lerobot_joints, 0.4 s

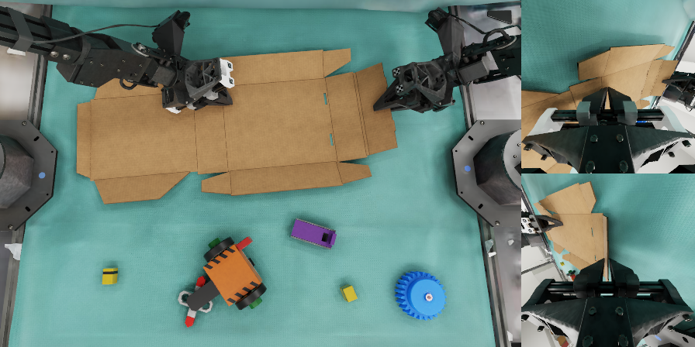R joints -56 -8 68 80 35 -41, 129 -241 51, -4 64 -76, 5 -76 -64, 8. L joints 27 18 40 -107 14 34, 158 62 14, 6 -62 -78, 9 -78 62, 0. Camera -140 10 680, 21 -2 -98, -1 -100 2
{"right_j1.pos": -56.5, "right_j2.pos": -8.0, "right_j3.pos": 68.1, "right_j4.pos": 79.9, "right_j5.pos": 35.0, "right_j6.pos": -41.0, "right_grip.pos": 12, "left_j1.pos": 27.2, "left_j2.pos": 18.0, "left_j3.pos": 39.5, "left_j4.pos": -106.6, "left_j5.pos": 13.6, "left_j6.pos": 34.2, "left_grip.pos": 0}

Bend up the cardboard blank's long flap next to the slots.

{"right_j1.pos": -44.0, "right_j2.pos": -11.2, "right_j3.pos": 60.9, "right_j4.pos": 49.5, "right_j5.pos": 29.3, "right_j6.pos": 0.2, "right_grip.pos": 12, "left_j1.pos": 27.1, "left_j2.pos": 18.6, "left_j3.pos": 39.7, "left_j4.pos": -105.0, "left_j5.pos": 13.3, "left_j6.pos": 32.8, "left_grip.pos": 0}
